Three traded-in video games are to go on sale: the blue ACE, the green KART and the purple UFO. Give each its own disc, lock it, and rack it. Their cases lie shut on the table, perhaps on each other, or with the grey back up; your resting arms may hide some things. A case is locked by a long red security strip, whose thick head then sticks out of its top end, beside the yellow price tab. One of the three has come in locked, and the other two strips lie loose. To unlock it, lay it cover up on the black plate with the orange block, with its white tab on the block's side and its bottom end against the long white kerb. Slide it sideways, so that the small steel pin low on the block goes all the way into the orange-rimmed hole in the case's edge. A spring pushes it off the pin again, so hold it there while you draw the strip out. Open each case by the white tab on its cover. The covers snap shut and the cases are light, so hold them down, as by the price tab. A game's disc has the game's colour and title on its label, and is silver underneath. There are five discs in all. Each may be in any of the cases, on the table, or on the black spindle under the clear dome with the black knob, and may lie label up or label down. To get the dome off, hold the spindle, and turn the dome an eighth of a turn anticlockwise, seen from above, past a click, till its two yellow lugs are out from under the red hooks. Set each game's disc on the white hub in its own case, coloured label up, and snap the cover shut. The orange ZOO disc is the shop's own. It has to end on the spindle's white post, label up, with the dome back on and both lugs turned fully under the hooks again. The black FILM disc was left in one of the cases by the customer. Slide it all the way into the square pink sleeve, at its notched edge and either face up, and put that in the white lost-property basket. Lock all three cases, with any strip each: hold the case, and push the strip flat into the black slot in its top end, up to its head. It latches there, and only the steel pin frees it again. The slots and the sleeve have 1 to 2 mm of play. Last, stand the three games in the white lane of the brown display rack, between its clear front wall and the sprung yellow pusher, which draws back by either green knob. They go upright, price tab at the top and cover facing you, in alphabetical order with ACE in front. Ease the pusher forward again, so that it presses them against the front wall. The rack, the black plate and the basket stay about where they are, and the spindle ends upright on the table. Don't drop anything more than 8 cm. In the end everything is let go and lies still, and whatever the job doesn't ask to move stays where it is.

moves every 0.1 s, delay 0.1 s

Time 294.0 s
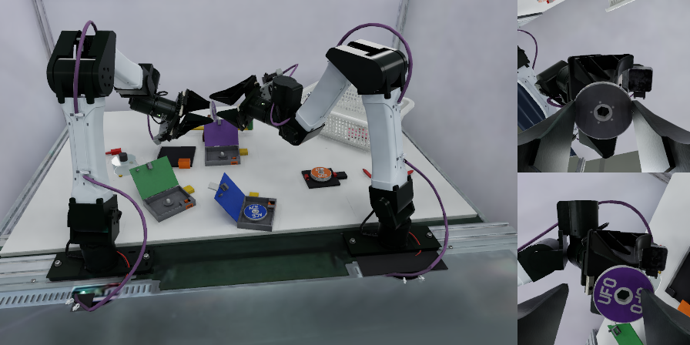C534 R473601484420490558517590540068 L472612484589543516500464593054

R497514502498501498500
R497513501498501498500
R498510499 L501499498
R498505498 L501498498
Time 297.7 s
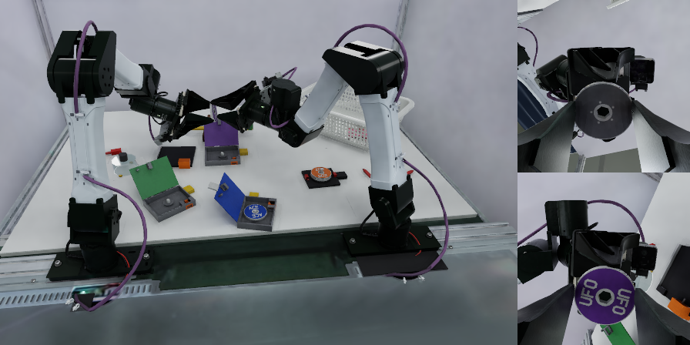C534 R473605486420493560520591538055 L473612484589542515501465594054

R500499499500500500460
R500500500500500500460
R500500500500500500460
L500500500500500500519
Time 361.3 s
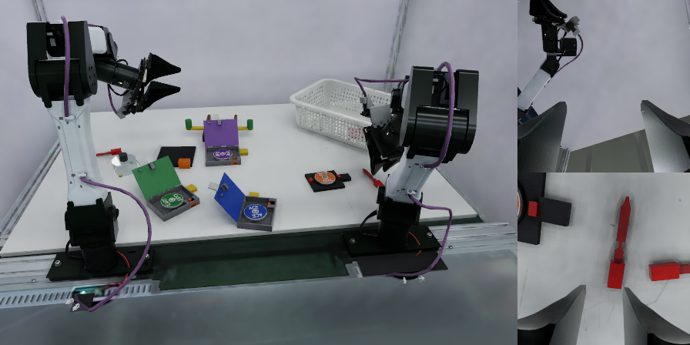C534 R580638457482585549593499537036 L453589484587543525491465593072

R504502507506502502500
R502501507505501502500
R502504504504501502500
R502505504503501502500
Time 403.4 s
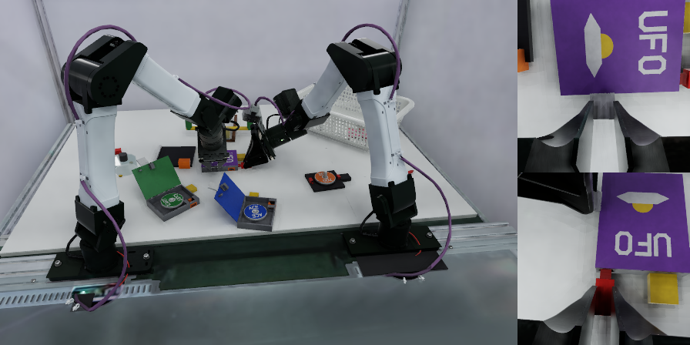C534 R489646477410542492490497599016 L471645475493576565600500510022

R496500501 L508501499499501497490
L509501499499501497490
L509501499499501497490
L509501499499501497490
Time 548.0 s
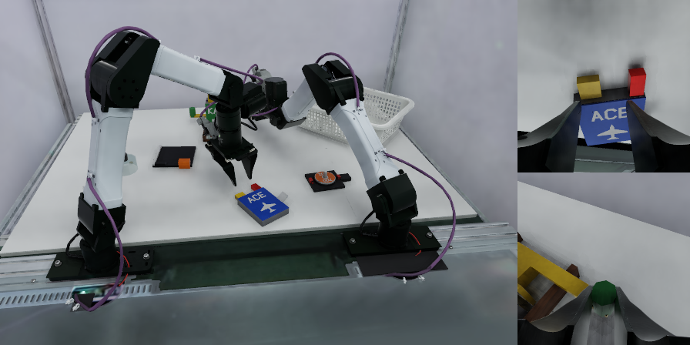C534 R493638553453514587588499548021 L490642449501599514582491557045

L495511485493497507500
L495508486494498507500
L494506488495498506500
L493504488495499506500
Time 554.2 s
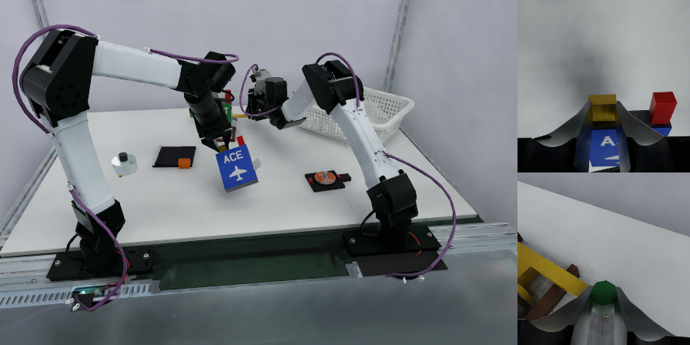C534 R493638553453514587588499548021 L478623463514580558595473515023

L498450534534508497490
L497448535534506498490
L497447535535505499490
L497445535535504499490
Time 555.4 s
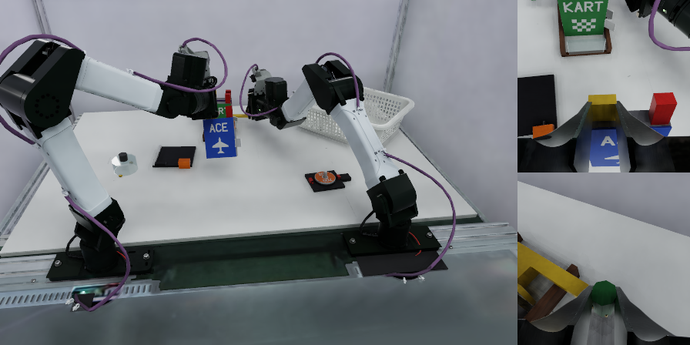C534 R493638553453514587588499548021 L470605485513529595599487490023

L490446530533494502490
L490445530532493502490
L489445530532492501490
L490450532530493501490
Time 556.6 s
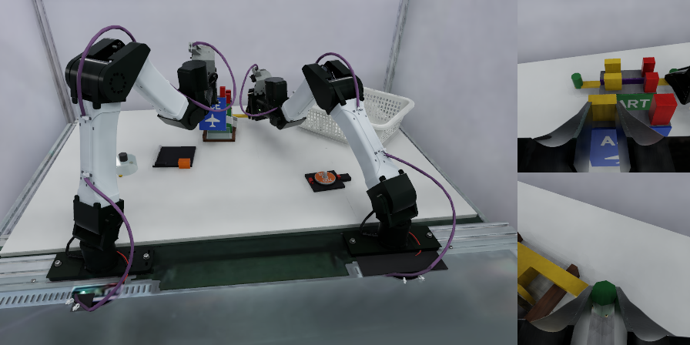C534 R493638553453514587588499548021 L463602517496497600600504504023

L508479526515505494490
L508484518515505494490
L508490511513505495490
L508495506511504497490
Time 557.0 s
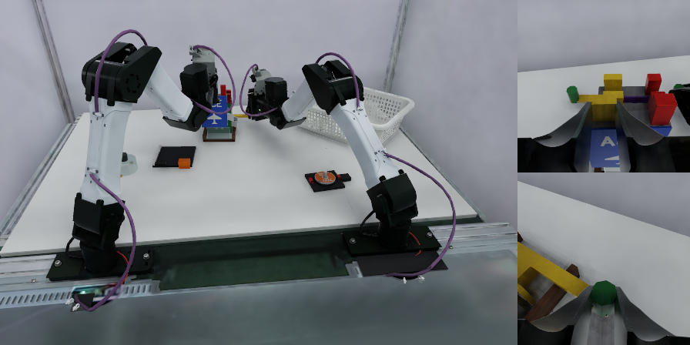C534 R493638553453514587588499548021 L463605524496492600600501504024

L508498503508505498490
L508493501509505498490
L507481499511504497490
L507481498511504497490
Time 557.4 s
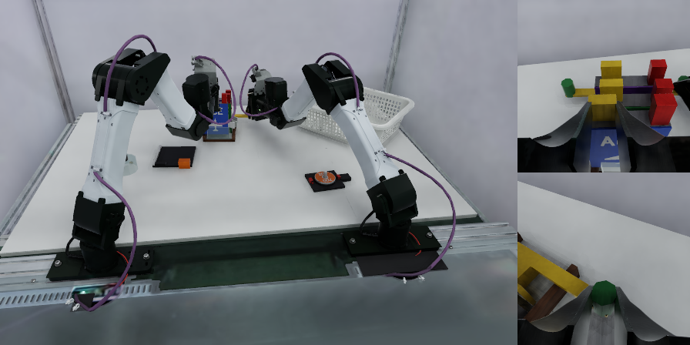C534 R493638553453514587588499548021 L463612526496492600600501504024

L506484498510504497490
L505487498509504497490
L505490497508504498490
L506491497507504498490
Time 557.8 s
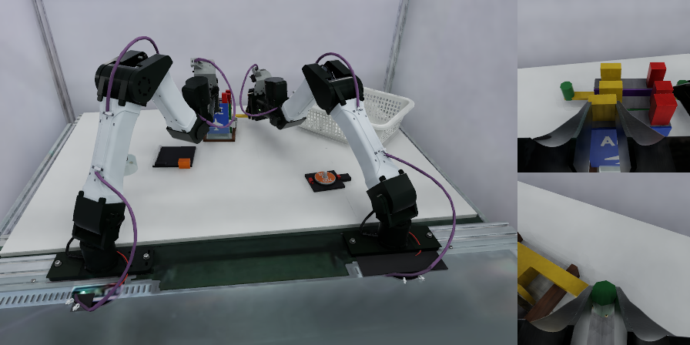C534 R493638553453514587588499548021 L463612526496489599600500504024

L506491497506504499490
L505492498505504499490
L505492498504504499490
L505492498504504499490
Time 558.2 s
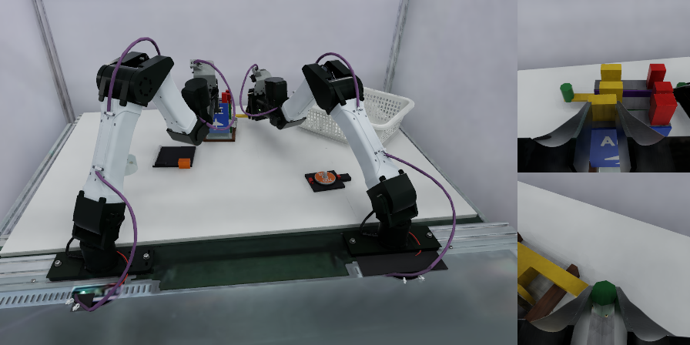C534 R493638553453514587588499548021 L463612526496487599600499504024

L506492498504504499490
L506492498504504499490
L506492498504504499490
L505492499504503499490
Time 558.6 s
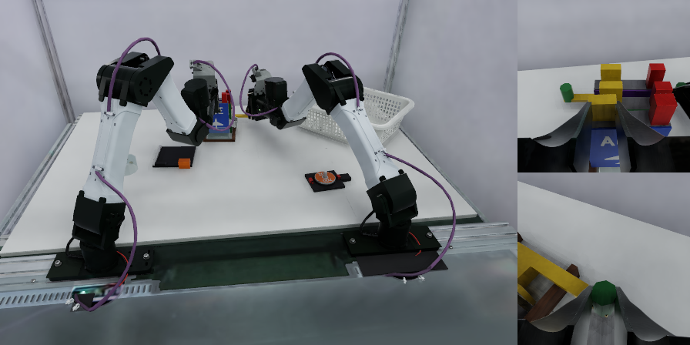C534 R493638553453514587588499548021 L463611526497486599600499503024

L504492499503502499490
L503492500503502499490
L501492500
L500493500
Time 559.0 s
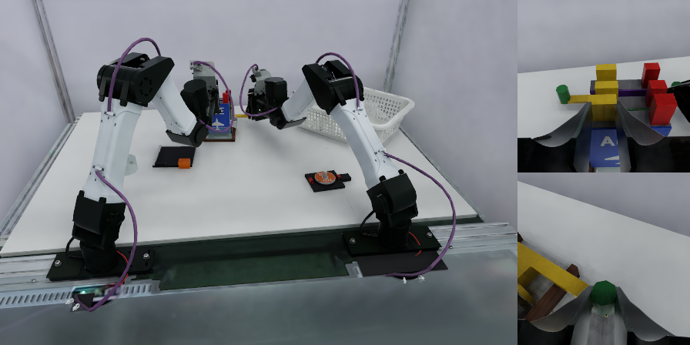C534 R493638553453514587588499548021 L464611525500486599600499500024

L499493500
L498493500
L498494500
L498495500
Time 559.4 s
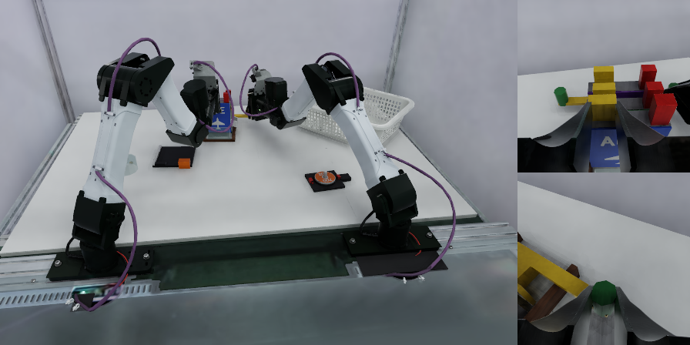C534 R493638553453514587588499548021 L465611525500484599600499499024

L498496500
L498497500
L499497500
L499497500
L499498500
L498498500
L499498500
L499498500
L500498500
L499497500
L500498500
L500502501499500500490
L500505501
L500507501
L500510501498500501490
L500513501
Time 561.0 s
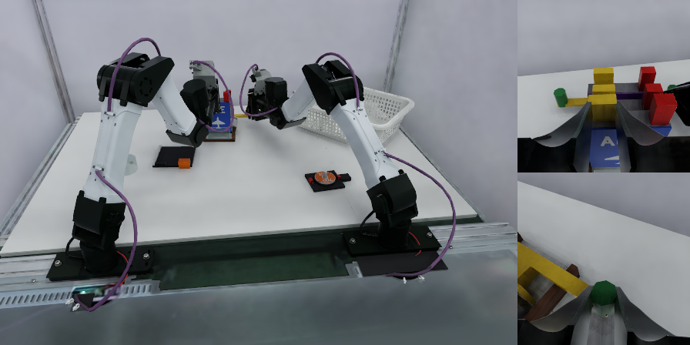C534 R493638553453514587588499548021 L465610525500484599600498499024

L500516502497500502490
L500517501497500502490
L501517501497500502490
L501516501497500502490
L501515501497500502490
L500514501
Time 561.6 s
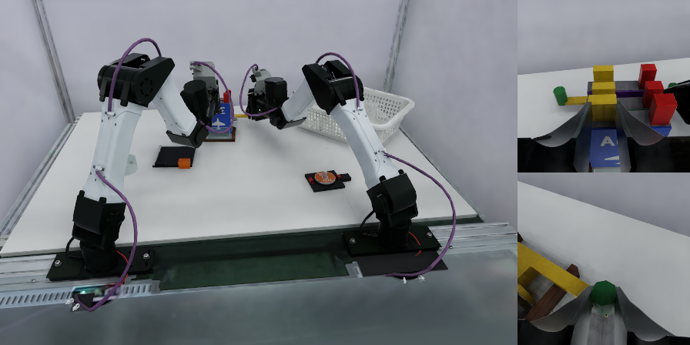C534 R493638553453514587588499548021 L465611525500484599600499499024

L500514501
L500513501
L500508501
L500503500
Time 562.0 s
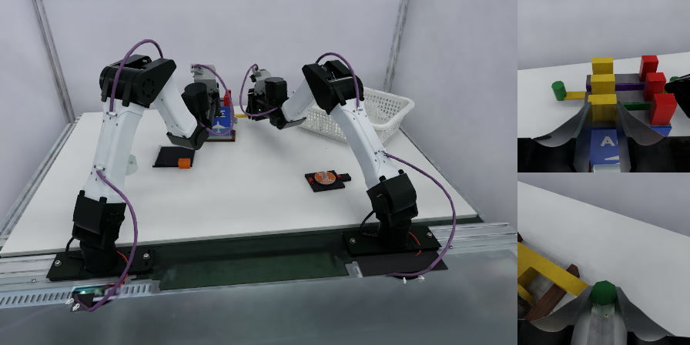C534 R493638553453514587588499548021 L465614526501486599600499499024

hold
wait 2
L500500500500500500523
L500500500500500500523
L500500500500500500521
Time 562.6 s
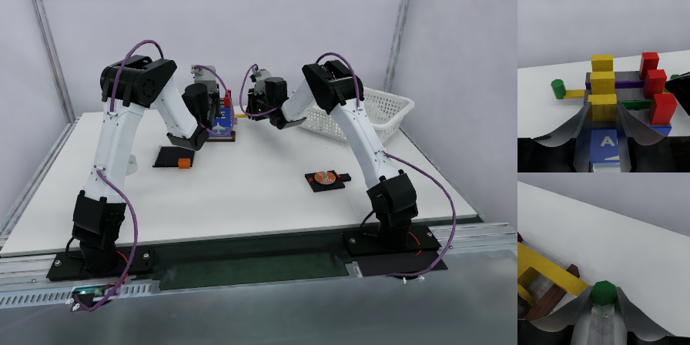C534 R493638553453514587588499548021 L465615526501486599600499499034

hold
hold
hold
hold
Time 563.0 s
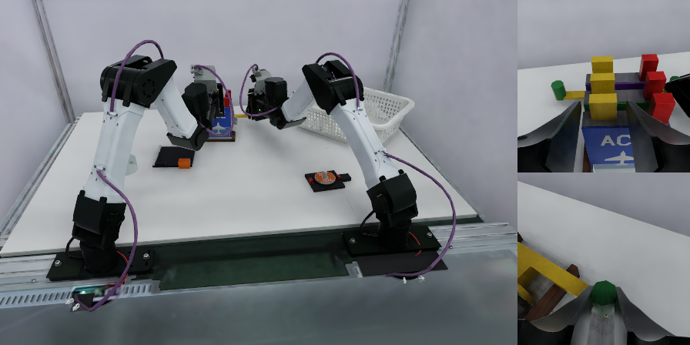C534 R493638553453514587588499548021 L465614526500486599600499499045

L500493500501500500500
L499484499503500499500
L500475492503499499500
L500467484503499499500
R499499498 L499462471504499498500
R498498496 L500464464505499498500
R498498495501500500490 L504475468504500498500
R496498491 L506487476502501499500
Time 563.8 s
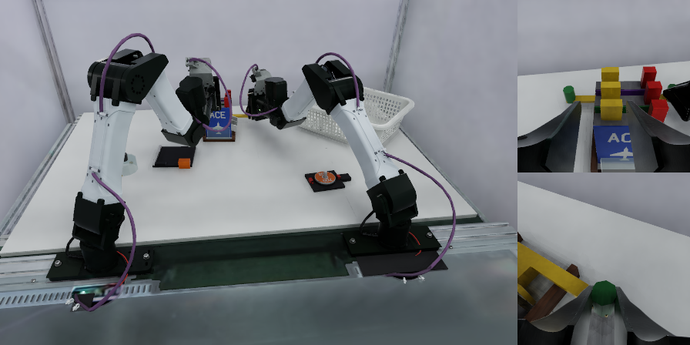C534 R493638553453514587588499548021 L463606519499483598600498501045

R495498487501499500490 L505495481500501500500
R495498485 L503496486
R494498484 L504491490
R495499484 L504488494
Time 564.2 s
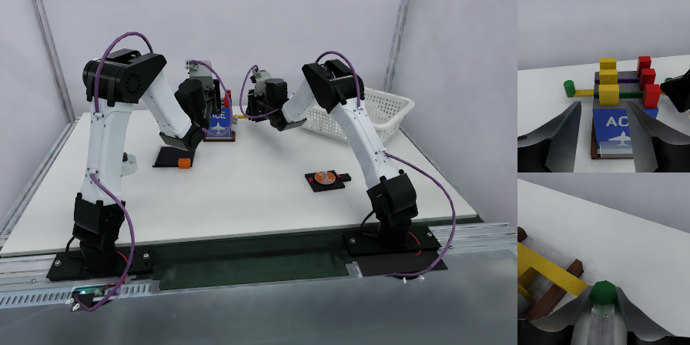C534 R493637551453513587588499548021 L464607514499484599600499501045

R495499483 L504489494
R494499483 L504489494
R495500484 L504489494
R494500486 L504490495
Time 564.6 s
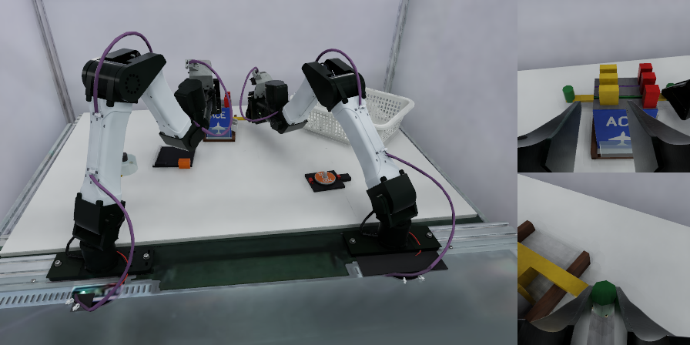C534 R493637547453513587588499548021 L464606514499483599600499501045

R494500486 L503495497
R494500485499498499490
R495501485 L500503500
R495501488 L499503501
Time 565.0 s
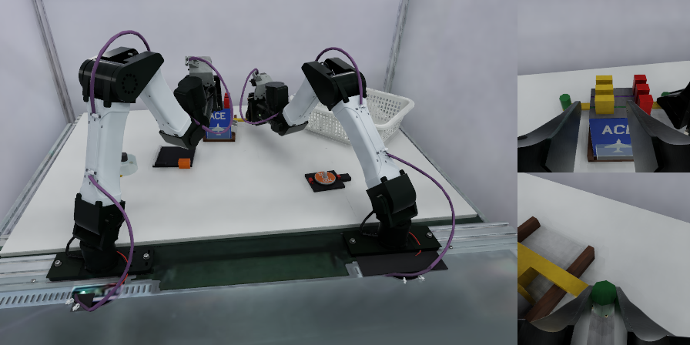C534 R493637545453513587588499548021 L465603513499482598600498500045

R494500489 L500502501
R493500490 L500502501
R493501490 L500502501
R493500491499497499490 L500502501
R493501491499497499490 L500502501
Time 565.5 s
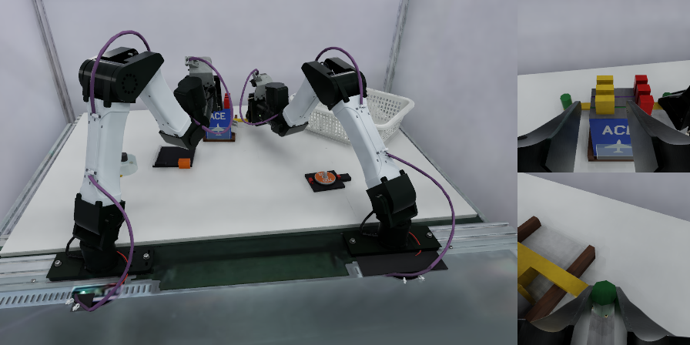C534 R494637544454513588588499547021 L465603513499482598600498500045

R494501492499497499490 L500502501
R495501494 L500502501
R495501496 L500502501
R496501497 L500502501
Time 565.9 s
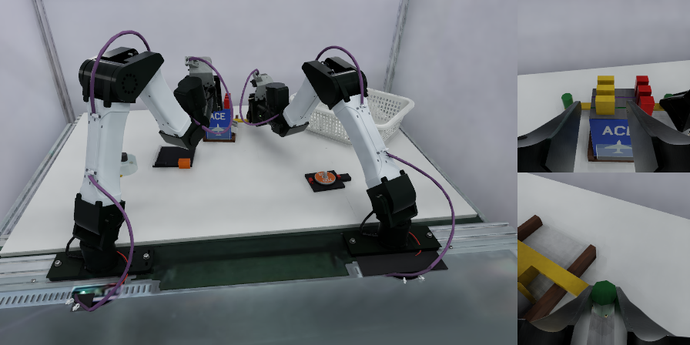C534 R494637543454513588589499546021 L465603513499482598600498500045

R496500497
R496500497
R496501497
R496500498
R496501498
R496500498
R496500498
R496500498
R496500498
R496500498
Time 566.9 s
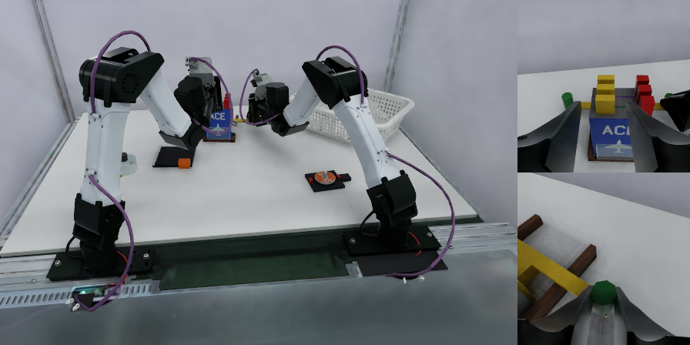C534 R494637543454514588589499546021 L465603513499482598600498500045

R496500498
R496500498
R497500498
R497500499
R497500499
R497500499500499500527
R497500499500499500527
R497500499500499500525
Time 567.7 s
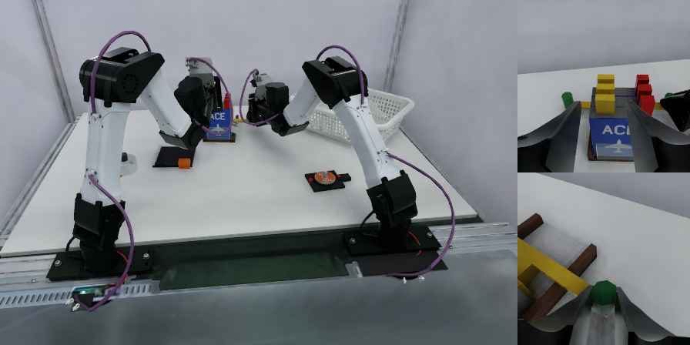C534 R493638542452514587587497549033 L465604513499482598600498500045

R506498505500504502500
R507498506500505504500
R507498506499505504500
R507498506500505503500
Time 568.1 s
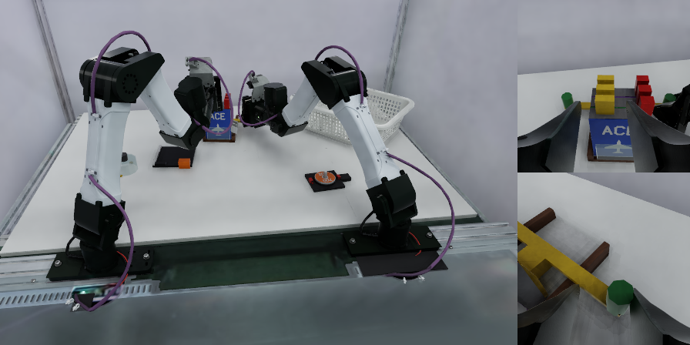C534 R491638541450515585586495551047 L465603513499482598600498500045

R509492501500504503500 L494504498496501504500
R512486496500504502500 L489507496491501507500
R515478488500504501500 L479511489486501511500
R518470484501503501500 L471510482482502514500
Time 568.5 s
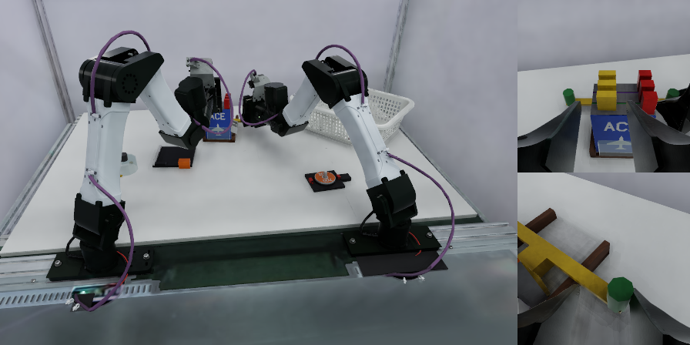C534 R492637540450515585586498551047 L464606513499486599600501501045

R516473486501503501500 L465509476481503514500
R513481490 L465513474479504514500
R510496495 L466523473477505513500
R508508497498503498500 L468531472475506512500
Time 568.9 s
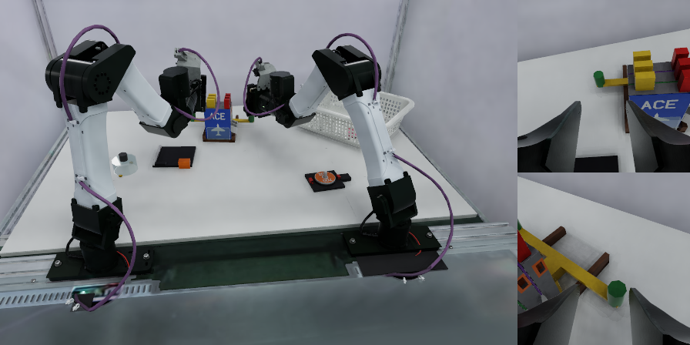C534 R495625536450511586586499550047 L452604508499500600599512501045

R508513499497503498500 L469535470473506510500
R507511500498503498500 L469535468473506508500
R507510500498503498500 L469535466473507506500
R507510500498503498500 L468536465473507504500
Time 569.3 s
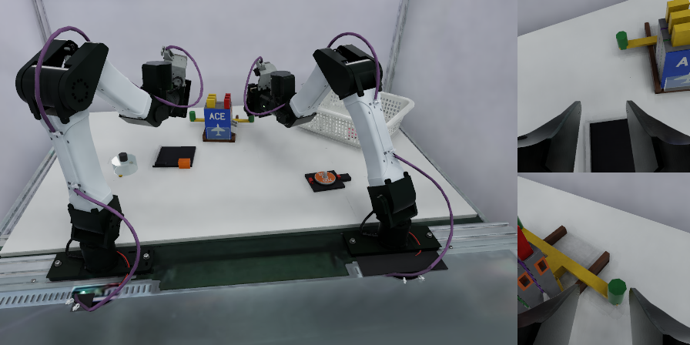C534 R495626535450512586586499550047 L441609502499521598598520496045

R506509501498503498500 L468537464472508502500
R505507501 L470537463472508500500
R504504501 L480530469478507499500
R502503501 L481524472480507496500
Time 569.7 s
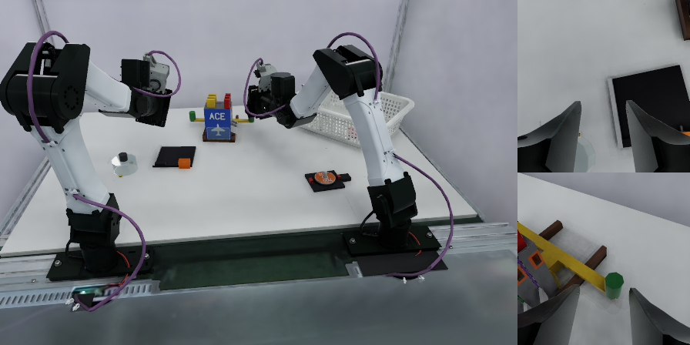C534 R496627535452514587587499549047 L427618494500543590597521490045

R501502501 L480519475482506494500
R501502501 L478514477484506493500
L475513478486504493500
L480514480487504492500
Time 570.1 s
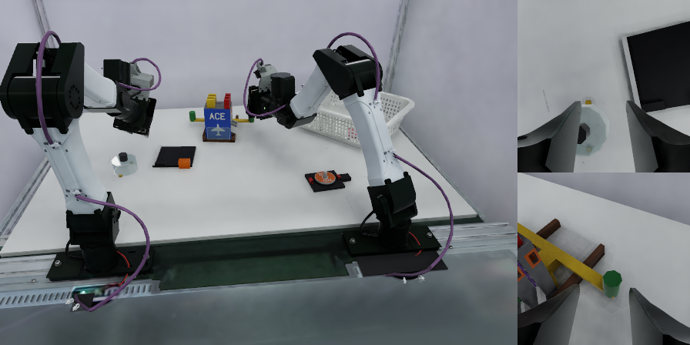C534 R497628535453514587588499548047 L418625488502559581598515487045

L485514483489504492500
L488513486491504493500
L495511489493504494500
L498511490494504495500
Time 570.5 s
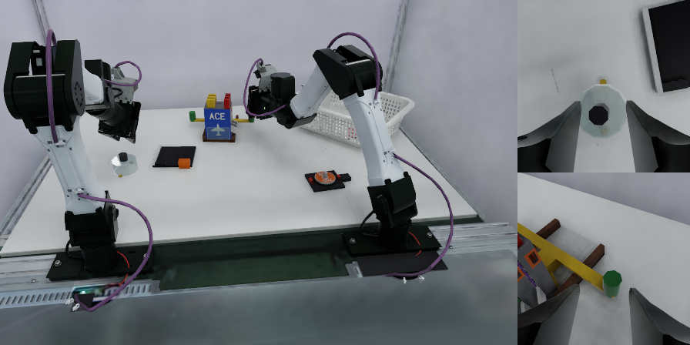C534 R497628535453514587588499548047 L410628484504566575599509487045

L500509493495503495500
L499509494496503495500
L498508494496502496500
L499507495497502496500
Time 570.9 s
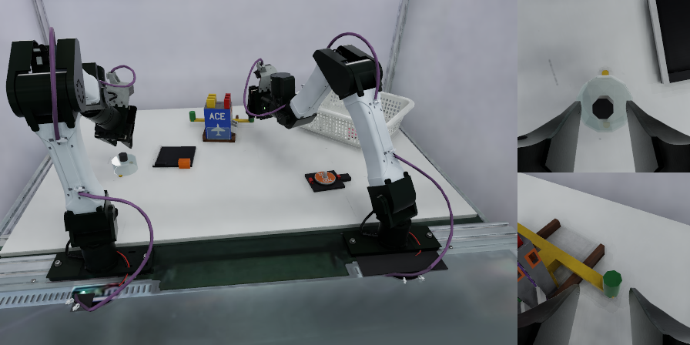C534 R497628535453514587588499548047 L408631483507569572599505486045

L499506495497502496500
L500505496498502496500
L501505496498502496500
L502504496498502497500
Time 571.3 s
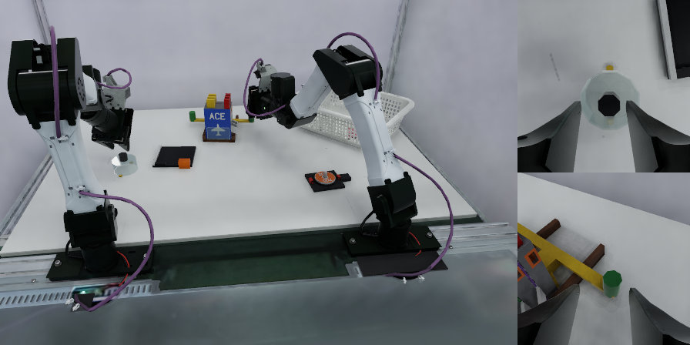C534 R497628535453514587588499548047 L406633482507570571599504487045

L504503497499503497500
L504502497499503497500
L504501497499503497500
L505501497499502497500
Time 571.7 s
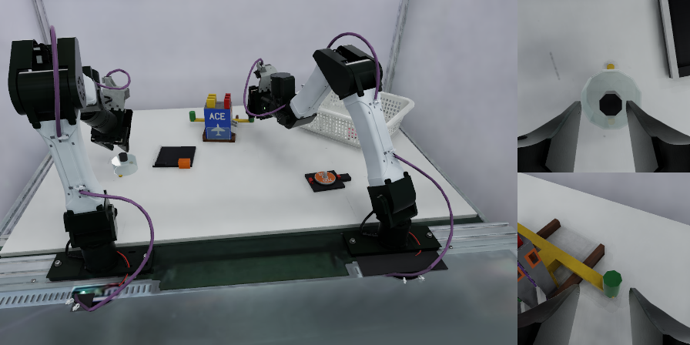C534 R497628535453514587588499548047 L405634482508571570599503486045

L505501497499502497500
L504501498
L503500498
hold
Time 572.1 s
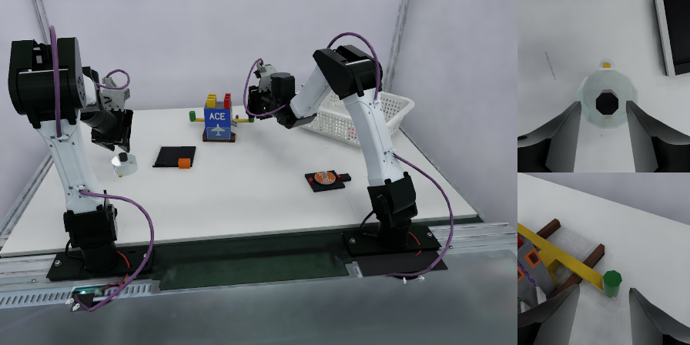C534 R497628535453514587588499548047 L406634481510571570599501485045

hold
hold
hold
hold
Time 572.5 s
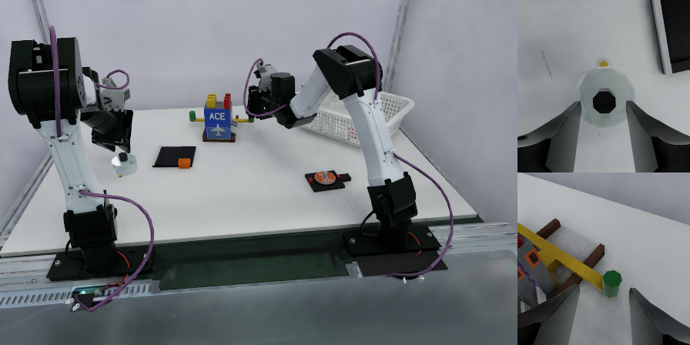C534 R497628535453514587588499548047 L407634481511571569599500484045

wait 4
L499504502
L499508503501500501500
L500511503
L500511503
L500513501
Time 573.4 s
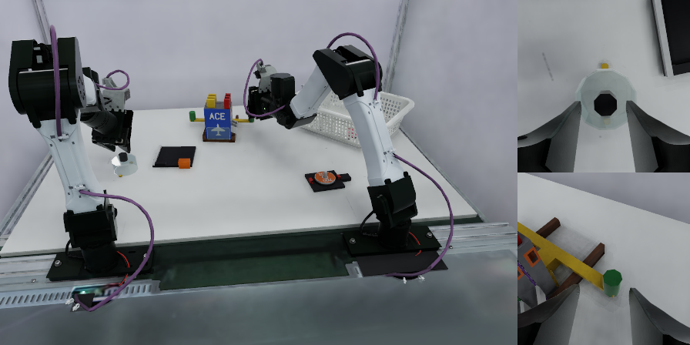C534 R497628535453514587588499548047 L407634481511571570599500484045

L501516498
L501518497
L501520496
L501516497
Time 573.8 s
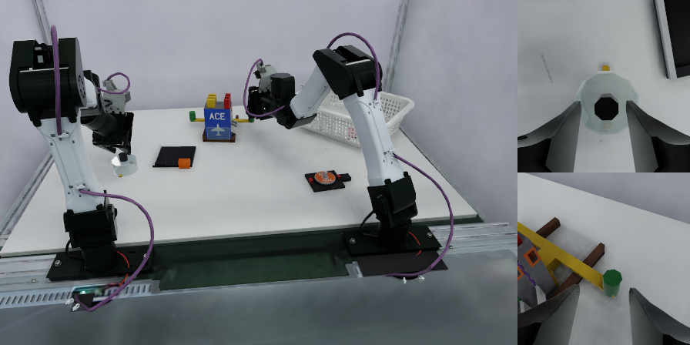C534 R497628535453514587588499548047 L406636482511570570599501484045

L501513498
L501510498
L500509498
L500510497
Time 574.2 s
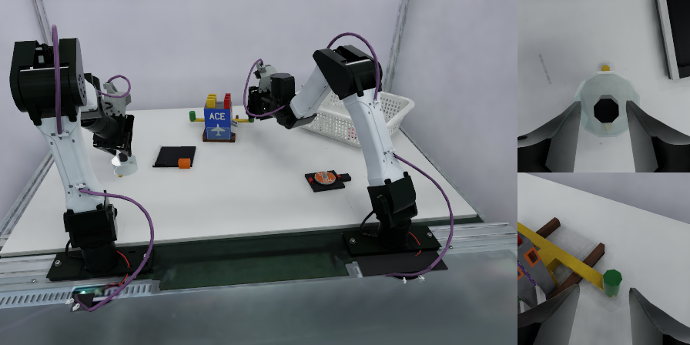C534 R497628535453514587588499548047 L406638482511570570599501484045

L501510497
L501509497
L500505499
hold
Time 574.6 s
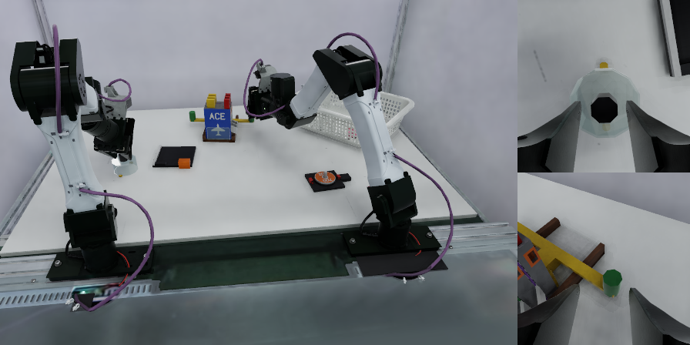C534 R497628535453514587588499548047 L407640481511571570599500484045

hold
hold
hold
hold
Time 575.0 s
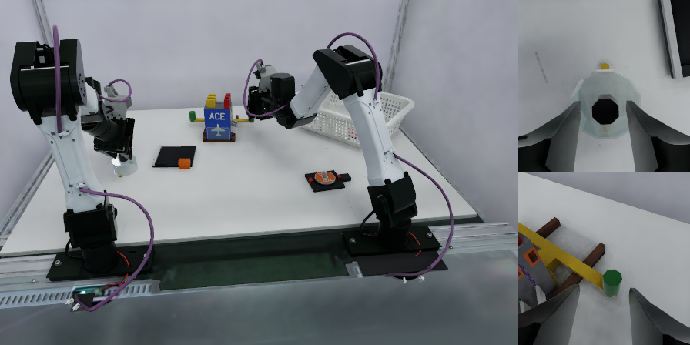C534 R497628535453514587588499548047 L406640481511570570599501484045

hold
hold
hold
L500500499499500499460
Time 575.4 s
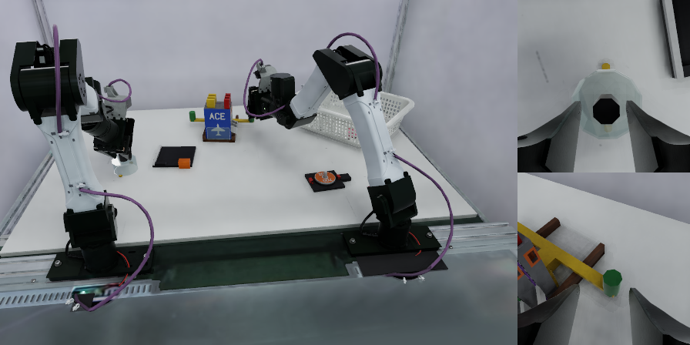C534 R497628535453514587588499548047 L406640481510571570599501485045

L500500499499500499460
L501500499499500499468
L501501498499500499479
L500501499499500499479
